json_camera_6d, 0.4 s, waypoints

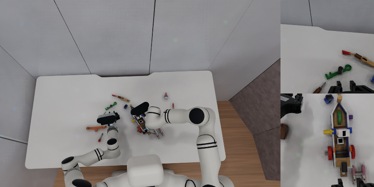R 50 207 1221, 0 34 94, 84 -50 18, 32. L -175 124 1336, -15 -41 90, 98 -18 7, 23. Camera 1350, 0 -34 -94
{"right": {"position": [0.050, 0.207, 1.221], "rotation": [-0.537, -0.793, 0.290, 0.844, -0.504, 0.184], "gripper": 0.032}, "left": {"position": [-0.175, 0.124, 1.336], "rotation": [-0.135, -0.892, -0.431, 0.980, -0.184, 0.074], "gripper": 0.023}}

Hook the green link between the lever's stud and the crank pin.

{"right": {"position": [0.051, 0.207, 1.221], "rotation": [-0.537, -0.792, 0.290, 0.844, -0.505, 0.182], "gripper": 0.032}, "left": {"position": [-0.178, 0.107, 1.350], "rotation": [-0.131, -0.892, -0.433, 0.982, -0.177, 0.066], "gripper": 0.031}}
